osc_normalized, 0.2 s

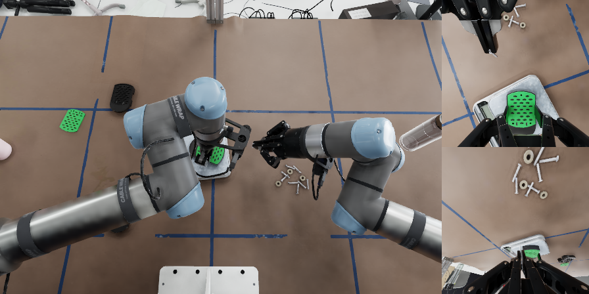R 439 -131 105, 23 61 -76, -94 35 0, 6. L 438 3 59, 0 0 -100, -94 35 0, 60. Camera 192 -21 786, 33 -1 -94, 0 -100 1

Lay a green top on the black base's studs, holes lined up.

[0.000, 0.000, 0.000, 0.000, 0.000, 0.000, 1.00, 0.000, 0.000, 0.000, 0.000, 0.000, 0.000, -0.67]
